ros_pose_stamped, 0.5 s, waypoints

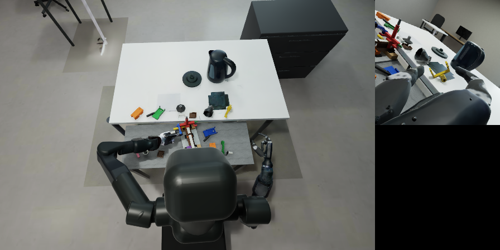R 355 -360 156, 75 66 -2, 57 -64 51, 46, tips -1 94 168, -4 160 182, -10 98 117, -31 99 119, -48 100 120. L 434 79 46, 5 -99 -10, 58 11 -80, 30, tips -7 110 158, -6 166 167, 8 110 110, 33 113 109, 41 114 111. Camera 40 24 1092, 40 1 -92, -2 -100 -2
right_pose: {position: {x: 0.3550, y: -0.3598, z: 0.1558}, orientation: {x: -0.579, y: -0.420, z: -0.696, w: 0.063}}
right_gripper: {position: 0.0455}
right_thumb: {thumb_x: -0.0006, thumb_y: 0.0943, thumb_z: 0.1685}
right_index: {index_x: -0.0040, index_y: 0.1600, index_z: 0.1820}
right_middle: {middle_x: -0.0096, middle_y: 0.0977, middle_z: 0.1170}
right_ring: {ring_x: -0.0306, ring_y: 0.0989, ring_z: 0.1189}
right_little: {little_x: -0.0478, little_y: 0.1004, little_z: 0.1204}
left_pose: {position: {x: 0.4335, y: 0.0788, z: 0.0464}, orientation: {x: 0.211, y: 0.711, z: -0.632, w: 0.224}}
left_gripper: {position: 0.0302}
left_thumb: {thumb_x: -0.0073, thumb_y: 0.1103, thumb_z: 0.1581}
left_index: {index_x: -0.0064, index_y: 0.1658, index_z: 0.1674}
left_middle: {middle_x: 0.0078, middle_y: 0.1095, middle_z: 0.1096}
left_ring: {ring_x: 0.0327, ring_y: 0.1127, ring_z: 0.1093}
left_little: {little_x: 0.0413, little_y: 0.1143, little_z: 0.1109}

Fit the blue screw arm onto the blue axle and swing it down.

right_pose: {position: {x: 0.3551, y: -0.3597, z: 0.1560}, orientation: {x: -0.579, y: -0.420, z: -0.696, w: 0.063}}
right_gripper: {position: 0.0501}
right_thumb: {thumb_x: -0.0006, thumb_y: 0.0947, thumb_z: 0.1684}
right_index: {index_x: -0.0039, index_y: 0.1593, index_z: 0.1820}
left_pose: {position: {x: 0.4251, y: 0.0757, z: 0.0299}, orientation: {x: 0.271, y: 0.699, z: -0.600, w: 0.280}}
left_gripper: {position: 0.0000}
left_thumb: {thumb_x: -0.0073, thumb_y: 0.1100, thumb_z: 0.1582}
left_index: {index_x: -0.0064, index_y: 0.1655, index_z: 0.1673}
